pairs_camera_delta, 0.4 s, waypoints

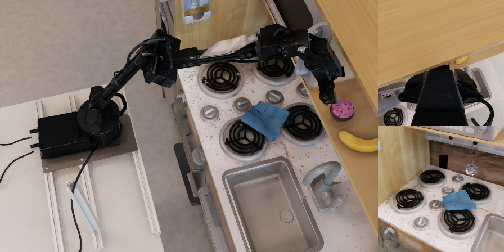R 282 -76 959, 53 45 72, -8 87 -48, 48. Camera 1148, 0 -49 -87

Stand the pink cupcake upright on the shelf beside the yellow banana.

position x=-12 y=-1 z=-17 rotation rx=-0.5 ry=+1.3 rz=+0.9 grip=+1
